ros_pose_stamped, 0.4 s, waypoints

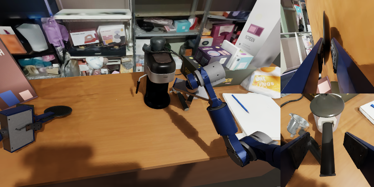R 632 -305 97, 59 -40 -70, -56 -83 -1, 59. L 548 402 61, 82 -34 -46, -42 18 -89, 12. Base. Head -2 42. Camera 118 -2 557, 75 -4 -66, -5 -100 0
right_pose: {position: {x: 0.6320, y: -0.3049, z: 0.0969}, orientation: {x: 0.881, y: -0.270, z: 0.371, w: 0.111}}
right_gripper: {position: 0.0592}
left_pose: {position: {x: 0.5478, y: 0.4020, z: 0.0614}, orientation: {x: -0.471, y: 0.711, z: -0.433, w: 0.291}}
left_gripper: {position: 0.0115}
base: {forward: 0.0000, left: 0.0000, turn_left: 0.000}
head: {pan: -0.036, tilt: 0.732}

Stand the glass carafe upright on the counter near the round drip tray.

right_pose: {position: {x: 0.6364, y: -0.3085, z: 0.0909}, orientation: {x: 0.881, y: -0.270, z: 0.371, w: 0.111}}
right_gripper: {position: 0.0601}
left_pose: {position: {x: 0.5480, y: 0.4019, z: 0.0586}, orientation: {x: -0.471, y: 0.711, z: -0.433, w: 0.290}}
left_gripper: {position: 0.0000}
base: {forward: -0.0001, left: -0.0001, turn_left: 0.000}
head: {pan: -0.035, tilt: 0.731}
